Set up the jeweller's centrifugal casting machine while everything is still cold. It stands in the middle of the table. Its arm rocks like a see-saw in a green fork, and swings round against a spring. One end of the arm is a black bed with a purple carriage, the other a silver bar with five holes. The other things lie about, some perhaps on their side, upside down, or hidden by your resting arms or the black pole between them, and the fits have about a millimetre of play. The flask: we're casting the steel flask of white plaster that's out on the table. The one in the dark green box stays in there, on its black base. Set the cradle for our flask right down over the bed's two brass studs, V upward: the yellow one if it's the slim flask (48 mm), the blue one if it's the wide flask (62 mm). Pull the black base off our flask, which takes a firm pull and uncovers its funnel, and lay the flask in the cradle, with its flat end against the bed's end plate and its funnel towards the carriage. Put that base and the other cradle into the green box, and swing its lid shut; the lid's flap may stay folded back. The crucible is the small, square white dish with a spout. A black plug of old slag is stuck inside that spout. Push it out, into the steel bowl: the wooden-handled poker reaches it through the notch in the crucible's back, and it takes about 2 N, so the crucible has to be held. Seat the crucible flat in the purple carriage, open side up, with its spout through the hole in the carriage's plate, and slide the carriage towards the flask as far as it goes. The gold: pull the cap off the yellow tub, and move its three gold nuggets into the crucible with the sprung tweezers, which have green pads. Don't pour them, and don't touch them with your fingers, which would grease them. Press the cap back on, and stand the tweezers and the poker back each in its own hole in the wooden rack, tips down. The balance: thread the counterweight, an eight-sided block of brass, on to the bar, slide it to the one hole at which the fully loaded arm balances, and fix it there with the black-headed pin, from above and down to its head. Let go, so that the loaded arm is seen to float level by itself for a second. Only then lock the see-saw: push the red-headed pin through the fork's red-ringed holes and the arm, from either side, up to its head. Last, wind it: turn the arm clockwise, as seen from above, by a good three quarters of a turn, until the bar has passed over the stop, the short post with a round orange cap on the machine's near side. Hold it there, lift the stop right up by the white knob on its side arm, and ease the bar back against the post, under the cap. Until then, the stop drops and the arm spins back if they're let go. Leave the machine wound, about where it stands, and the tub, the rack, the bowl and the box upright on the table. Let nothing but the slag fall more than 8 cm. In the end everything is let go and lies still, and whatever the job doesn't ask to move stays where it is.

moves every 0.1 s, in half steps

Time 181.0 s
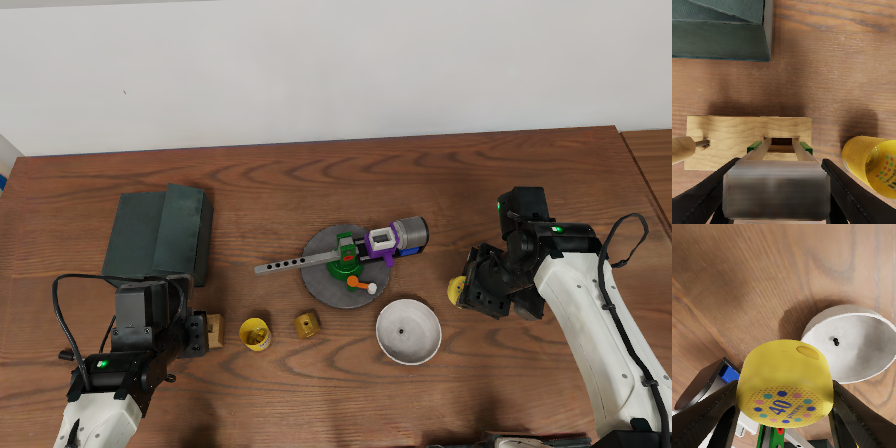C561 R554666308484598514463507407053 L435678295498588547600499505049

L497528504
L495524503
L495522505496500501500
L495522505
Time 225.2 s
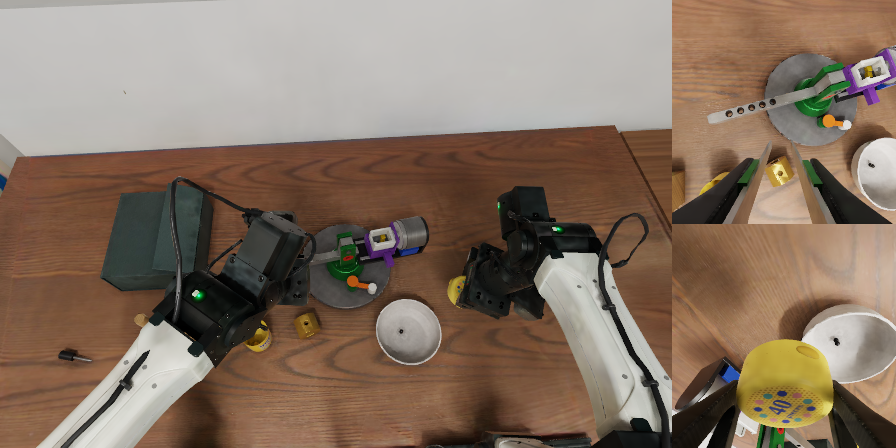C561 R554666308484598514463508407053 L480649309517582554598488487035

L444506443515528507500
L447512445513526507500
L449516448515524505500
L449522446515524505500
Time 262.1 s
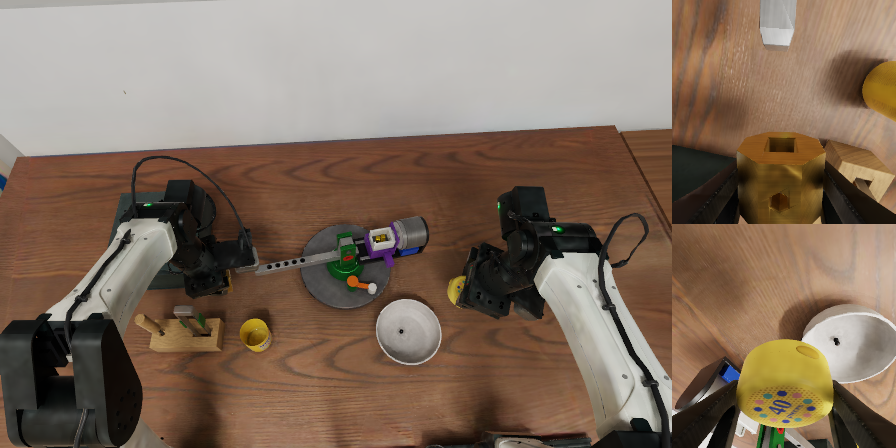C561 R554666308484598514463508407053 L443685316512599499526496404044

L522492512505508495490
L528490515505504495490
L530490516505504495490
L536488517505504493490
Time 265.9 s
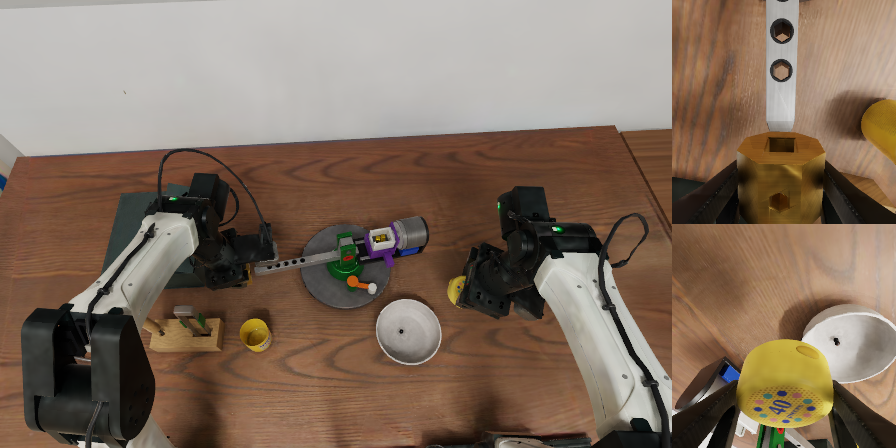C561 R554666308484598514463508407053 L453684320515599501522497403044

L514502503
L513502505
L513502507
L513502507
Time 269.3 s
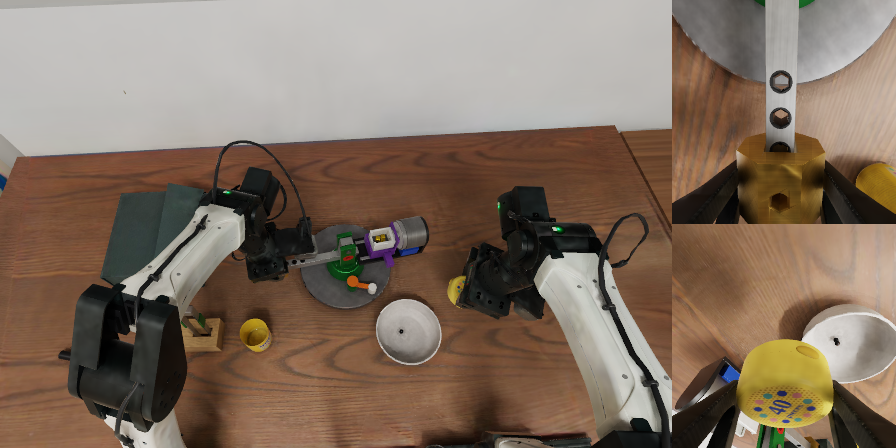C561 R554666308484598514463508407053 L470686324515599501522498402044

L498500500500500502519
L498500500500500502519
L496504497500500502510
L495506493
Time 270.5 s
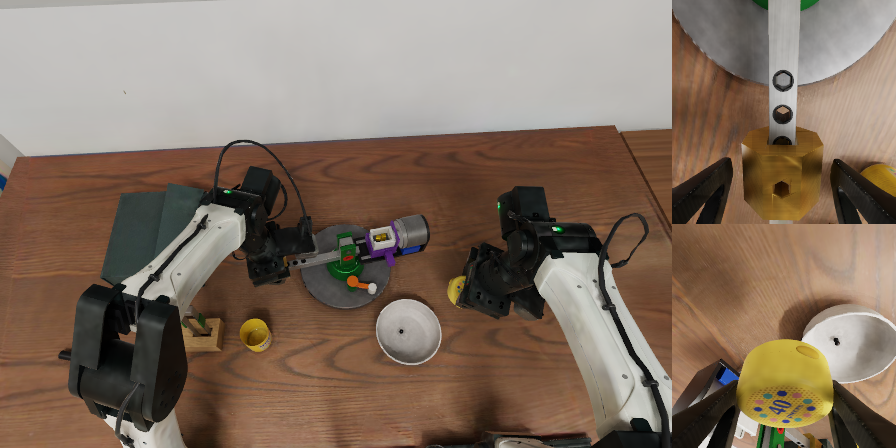C561 R554666308484598514463508407053 L470686325515599501522498402062

hold
hold
hold
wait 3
R500498502 L500500500500500500522
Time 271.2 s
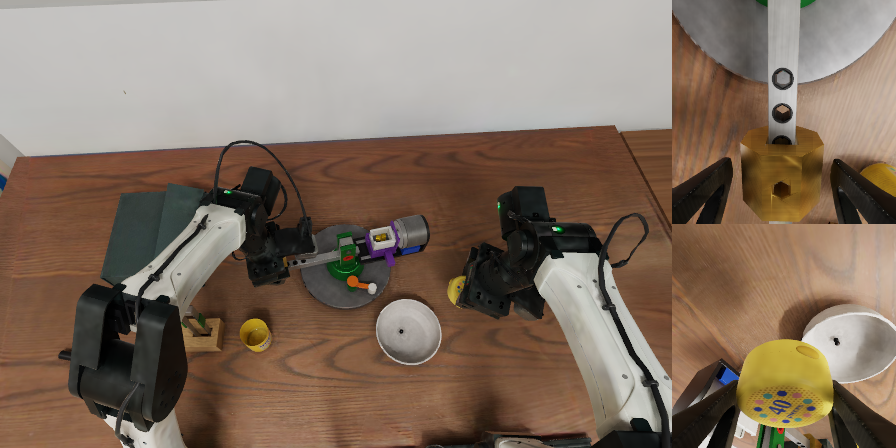C561 R554666308484598514463508407053 L470686324514599501522498402068

L500500500500500500522
L500480502504500499511
L502458502511500496500
L502434502515500495500
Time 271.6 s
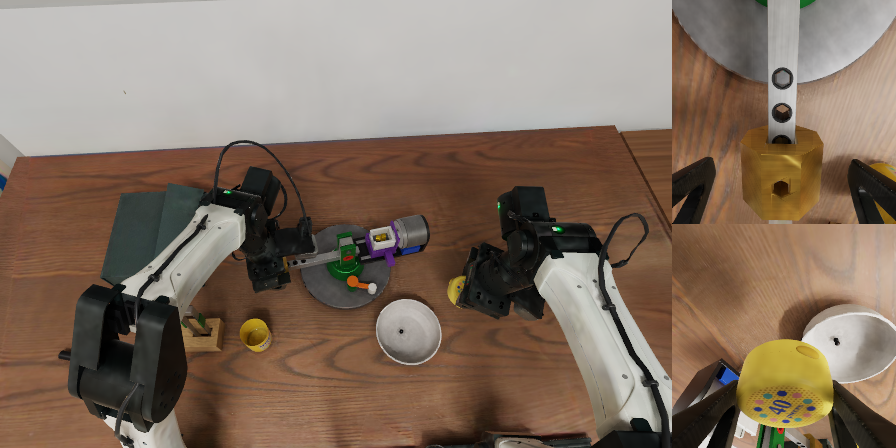C561 R554666308484598514463508407053 L470685324515599502522499402084

L501412504520500493500
L491404504519494495460
L482408507515488495460
L462426509509472496479
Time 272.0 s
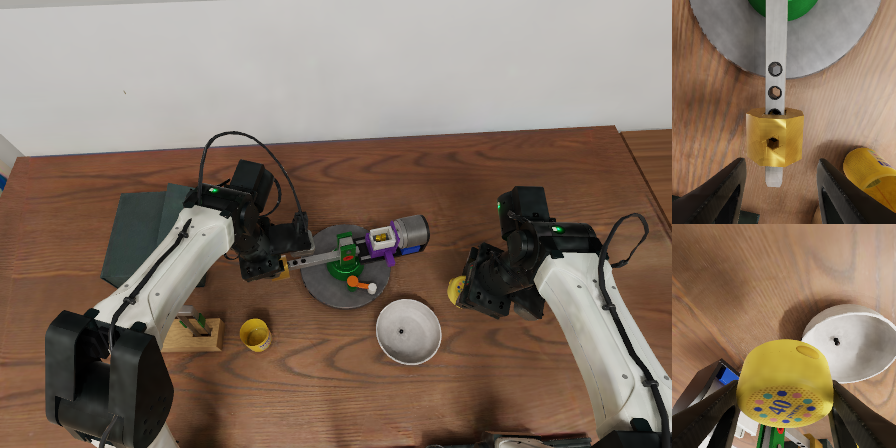C561 R554666308484598514463508407053 L469676322516599506524502403045

L447440512505460495500
L431452511503448496500
L429456509501446496500
L430456505501444496500
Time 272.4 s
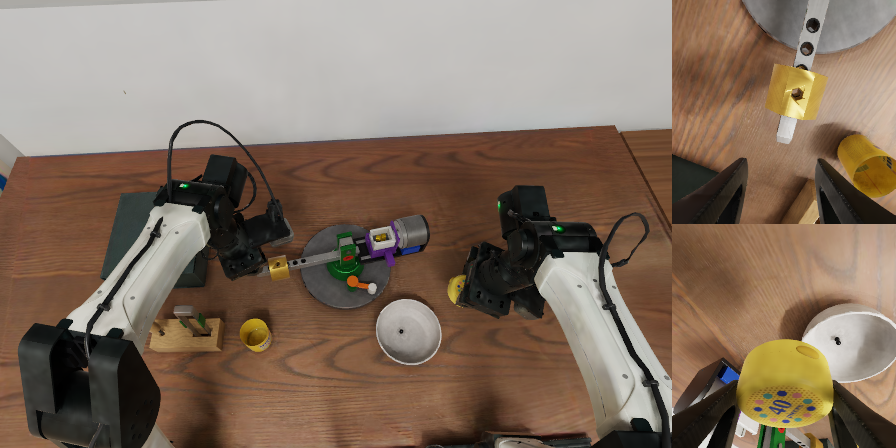C561 R554665308484598515463508407053 L459673322514599506546499411043

L430458503498444498500
R470498498500492502490 L430460503498446498500
R440496495499482504490 L430460505498446498500
R444498496499484504490 L449460511504460499500
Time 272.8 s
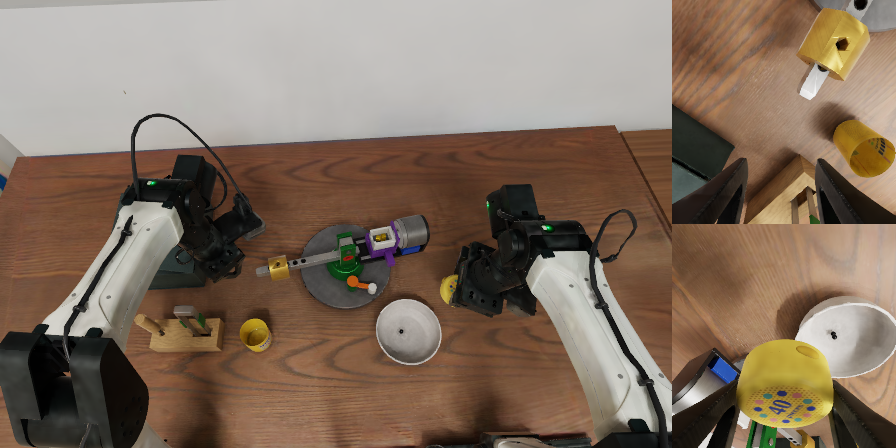C561 R549665308483598514469508405053 L449672320513599502567493427043

R438498494497482506490 L455460512506464499500
R428498493495480505490 L458460508504466499500
R414496490495474507490 L452458507504464499500
R411496487495474507490 L447460510504462499500
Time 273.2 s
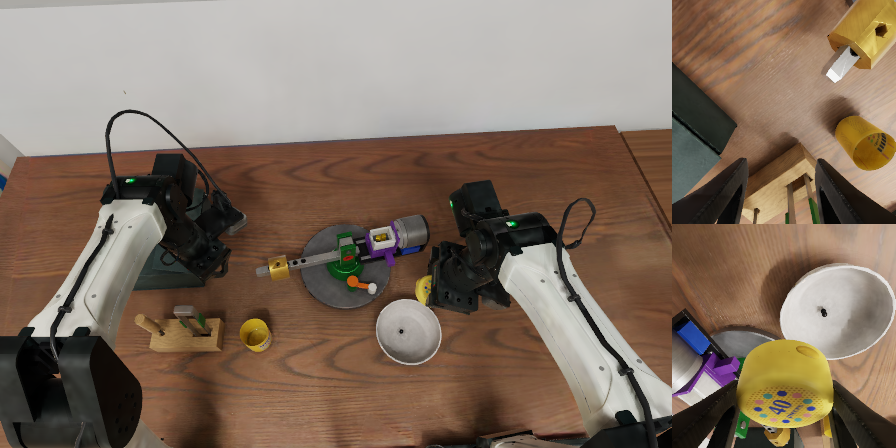C561 R537665307480597510483507402053 L443670319513599501579490439043

R409496487495474507490 L448462508504462501500
R409496487495476507490 L448464507504462501500
R409498485495476505490 L448468505502462500500
R411498485495476505490 L448470505502462500500
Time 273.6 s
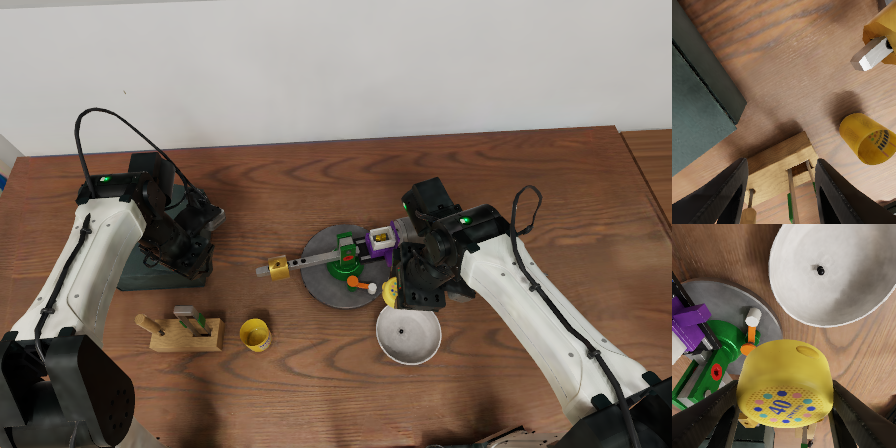C561 R522664306476597505500506400053 L436669318513599500588489454043

R412498483495476505490 L448470505502462500500
R412500483497474504490 L448474505500462500500
R412502483497474504490 L447476502500460500500
R412502483499474504490 L449480503500462500500
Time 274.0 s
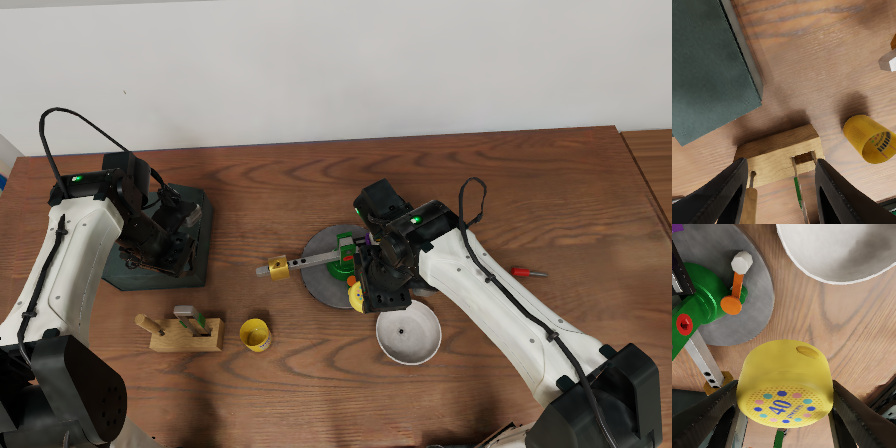C561 R508664304474597501516505401053 L429667317513599500595487472043

R414504484500474502490 L449484501498462500500
R412504481502474500490 L449484501496462499500
R414504482504474501490 L449486501496462499500
R416506482506472501490 L449490501496462499500
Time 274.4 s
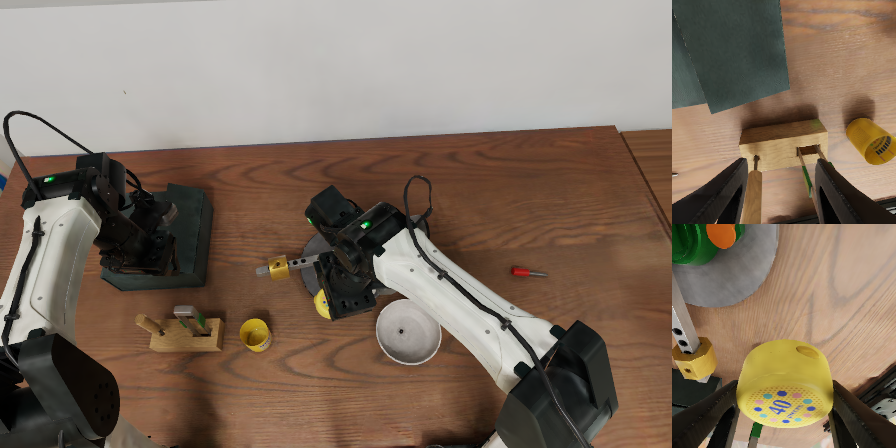C561 R493665300474596498531506405053 L423666315514599499598486490043

R415506486508472501490 L449494499496462499500
R415508488508472500490 L449494499496462499500
R413508488508474500490 L450494497494462499500
R415510488509478498490 L450494497494462497500
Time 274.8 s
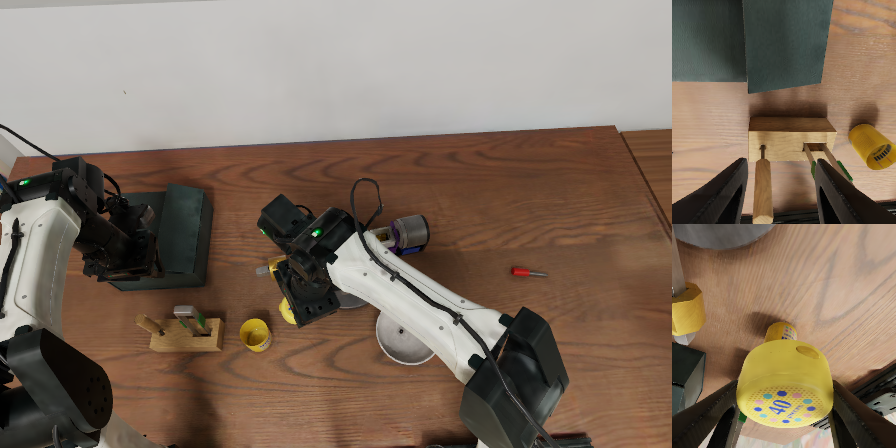C561 R478665298472596497544510411053 L416666313515599497599485508043

R419510485509480498490 L452494497494462497500
R422512483507484497490 L450494495496462497500
R422512483507486497490 L450494495496460497500
R426514482505490495490 L452494495496462497500
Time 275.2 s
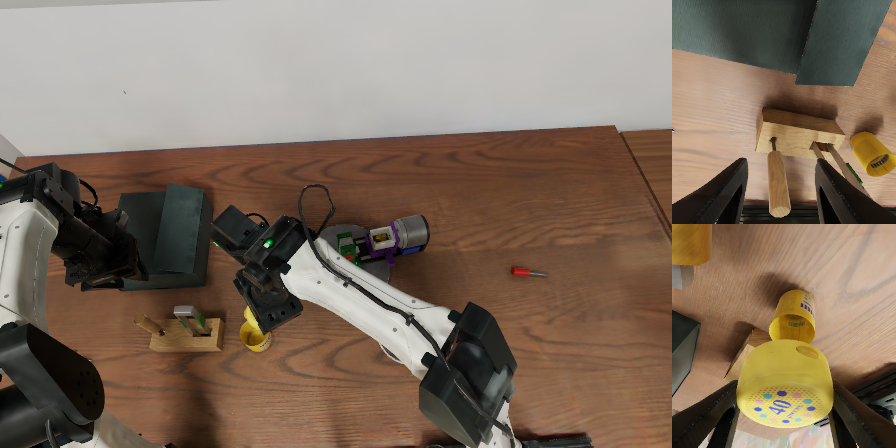C561 R463666295471596497553513417053 L409666311517599496595485527043

R442530485501494492490 L445498492494456497500
R457544488498498489490 L437502486493452497500
R481558494497500485490 L426506480491448496500
R494566497495502485490 L423510477491446496500
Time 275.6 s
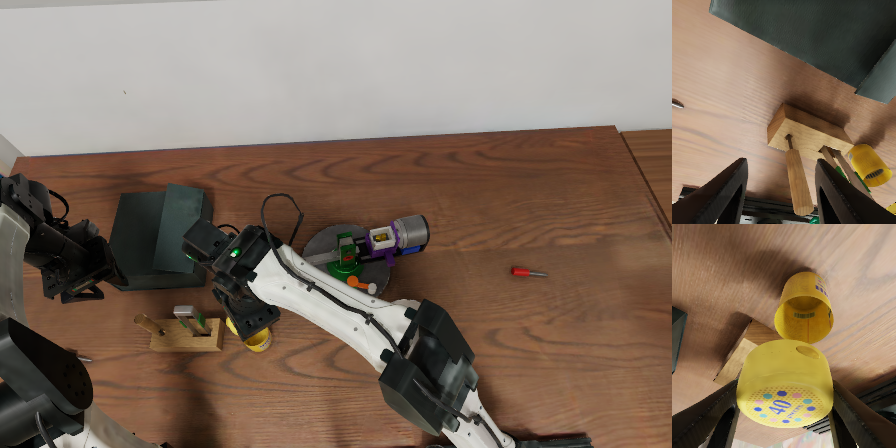C561 R456673294475597495557510418053 L400667307519598495586486549043

R501546496496502487490 L419514475493446497500
R503524496500502492490 L420518471492446499500
R500508498 L443512481494462499500
R500504498 L441514481494464499500
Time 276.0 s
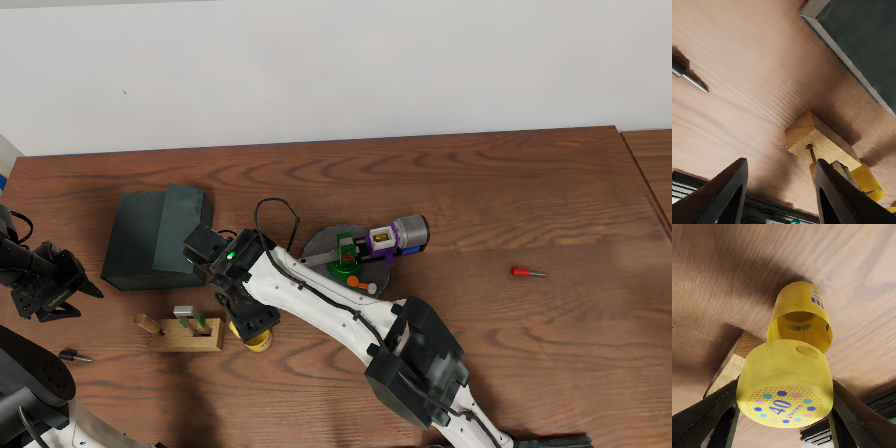C561 R456677294478597493557507418053 L390671302522597495571488569043

R500504498 L431518477494462501500
R500504498 L437516478496466501500
R500504498 L432520473494464501500
R500502498 L426520472494462501500
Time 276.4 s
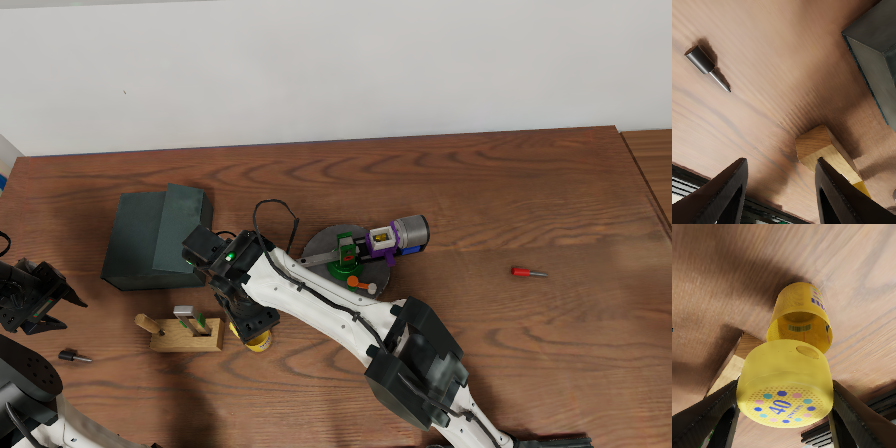C561 R456677294479598494557507418053 L381674297525597495558489581043

L431520475494466501500
L426524470493464503500
L422524469493462503500
L430520473493466503500
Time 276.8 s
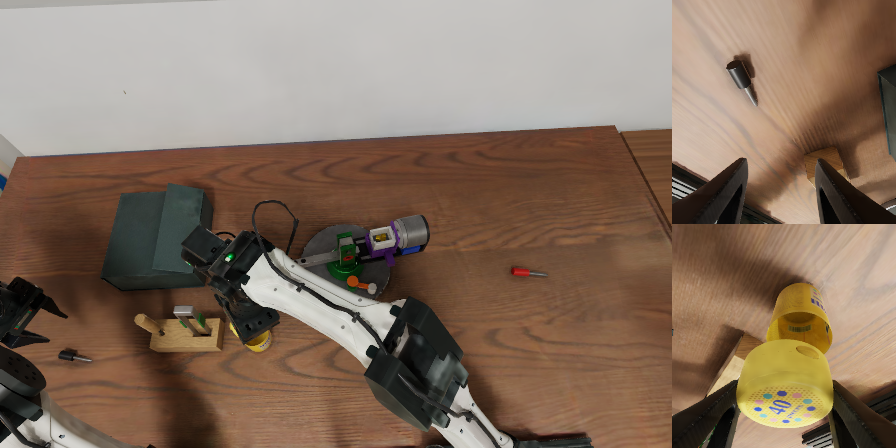C561 R456677294479598494556507418053 L372678292527596496542492590043

L432524471493466503500
L442524475493470503500
L445524478493474503500
L453518481495478505500
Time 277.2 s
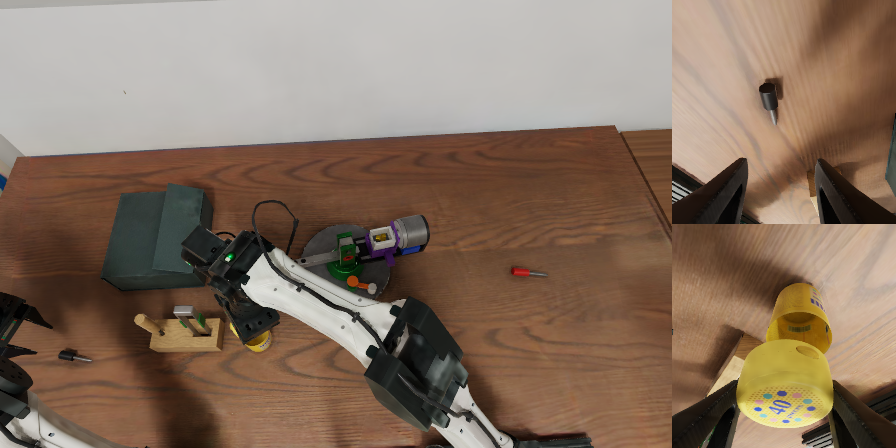C561 R456677294479598494556507418053 L365683288528596496529495596043

L468520488497486506500
L477520492497490504500
L487524492498494502500
L492528488496494499500
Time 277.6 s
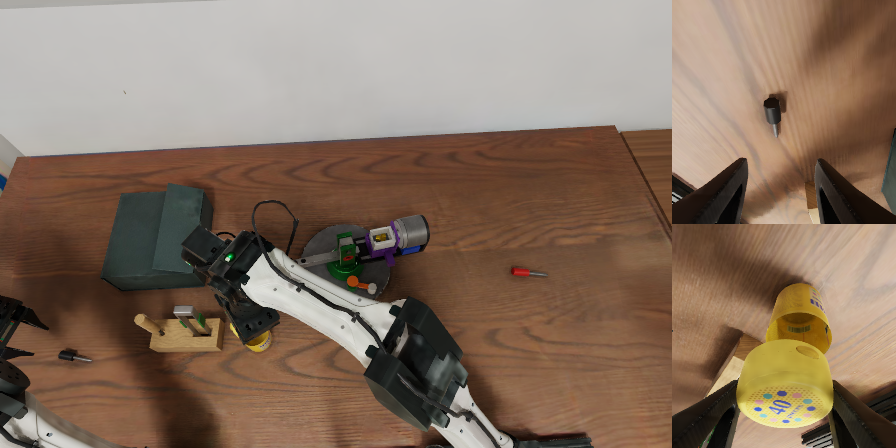C561 R456677294480598494556507418053 L362685288526597498525496597043

L494530487494494499500
L494528487494494499500
L497530485494494499500
L497528485496496497500
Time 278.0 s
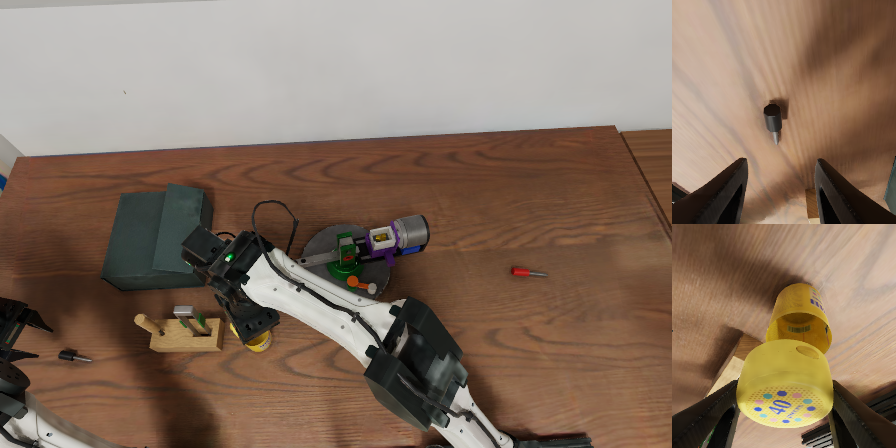C561 R456677294480598494556507418053 L363687288526597498524496597043

L496520487496496497500
L494514489
L492512488
L492512488
L494512489
L494512489
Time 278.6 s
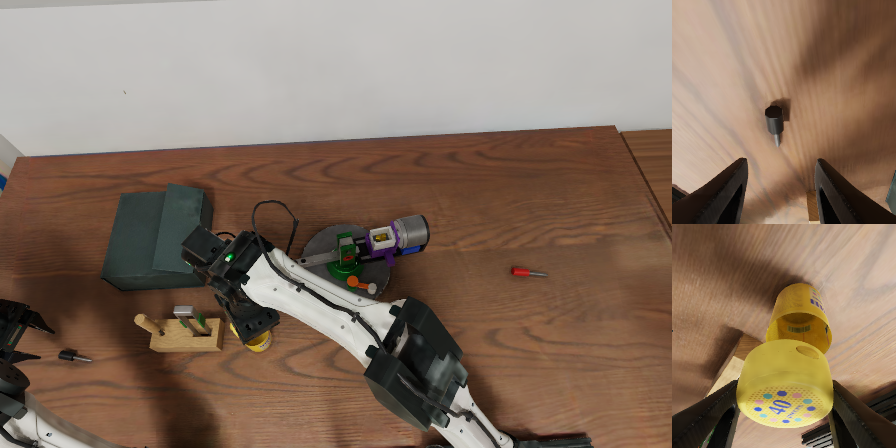C561 R456677294480598494556507418053 L363689287526596497524496597043

L494510491
L497508493
L498504498
hold
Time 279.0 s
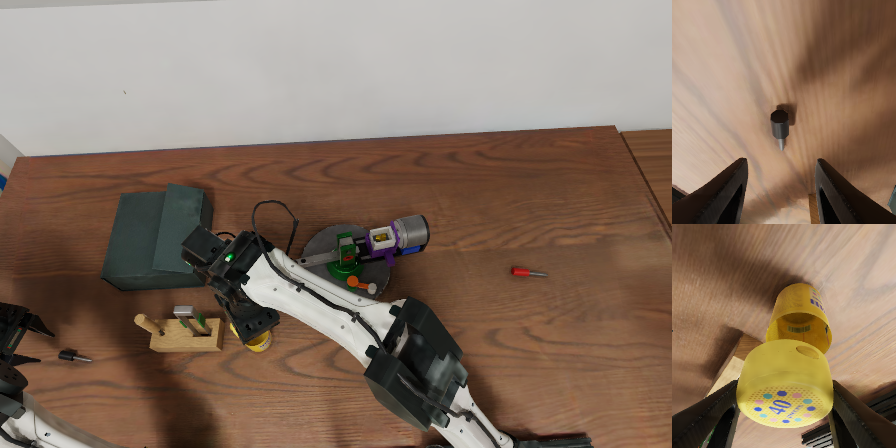C561 R456677294480598494556507418053 L362690286527596497523497597043

hold
R500506498498500498490 L508522500
R501510496 L514540499500498500500
R501512496 L521534498
R503512494498500498490 L518526499498496500494
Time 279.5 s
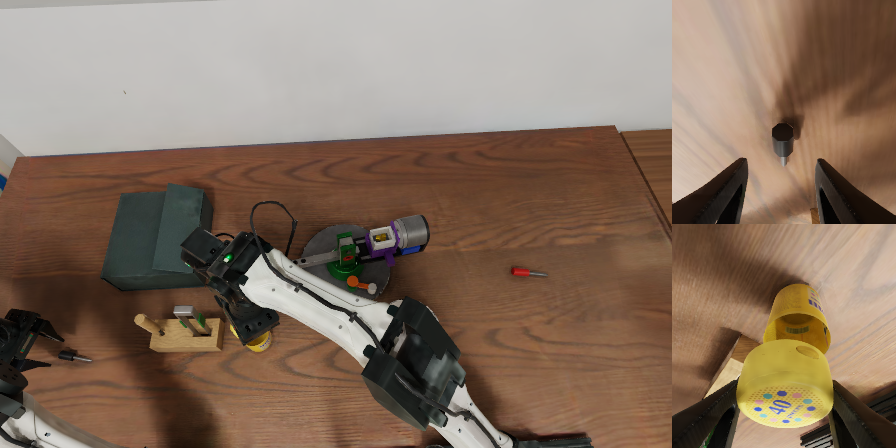C561 R456678293480598494557506418053 L364696285527596496521498598042

R505514495497500495490 L512522502500496502494
R507516493497500495490 L514520501
R505514495 L512514502
R505510495496500497490 L509510504
